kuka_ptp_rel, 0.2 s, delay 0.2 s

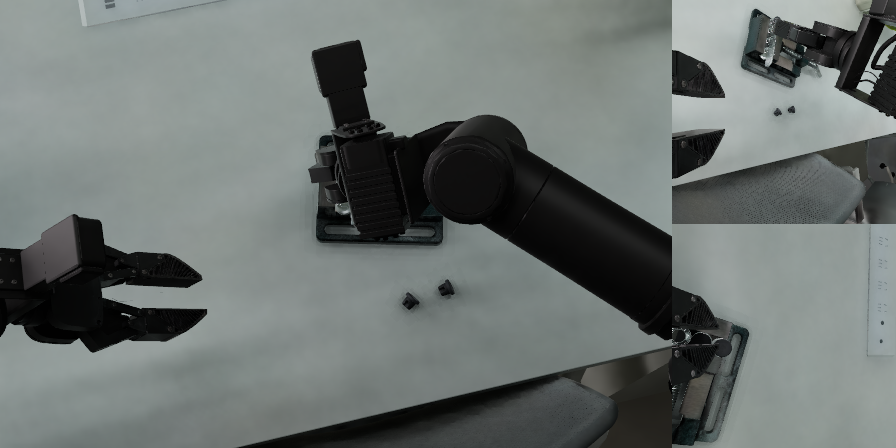R joints -50 -17 55 -76 -98 43 -65, 572 -40 84, 48 2 -87, 4 -100 0, 15. L joints -36 61 -42 -107 26 22 -66, 414 153 197, -2 -74 -67, -100 3 0, 31. Camera 158 66 1095, 31 -7 -95, -22 -97 0

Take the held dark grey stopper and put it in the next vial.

R: PTP_REL {A1 0.04, A2 0.21, A3 0.41, A4 0.56, A5 0.54, A6 -0.29, A7 0.66}
R: GRIP(0.0)
L: GRIP(31.8)
